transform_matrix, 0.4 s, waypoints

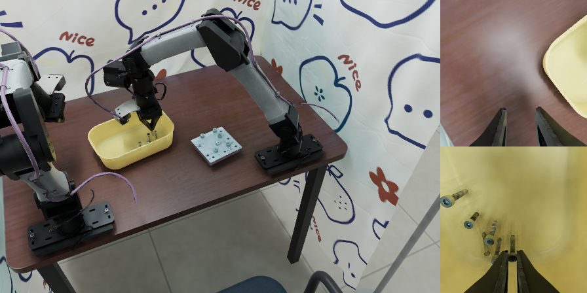R 249 31 51, -1 -2 -100, 100 -2 -1, 7. L 252 276 164, 37 -20 -91, -47 -88 0, 24. Camera -623 190 828, 64 -29 -71, -41 -91 0
right matrix: 0.019 1.000 -0.006 0.249 1.000 -0.019 -0.018 0.031 -0.018 -0.006 -1.000 0.051; gripper: 0.007
left matrix: 0.801 -0.471 0.369 0.252 -0.427 -0.882 -0.198 0.276 0.419 0.001 -0.908 0.164; gripper: 0.024

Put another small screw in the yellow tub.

right matrix: 0.020 1.000 -0.005 0.249 1.000 -0.020 -0.016 0.031 -0.016 -0.005 -1.000 0.051; gripper: 0.022
left matrix: 0.801 -0.471 0.369 0.252 -0.427 -0.882 -0.199 0.276 0.419 0.002 -0.908 0.164
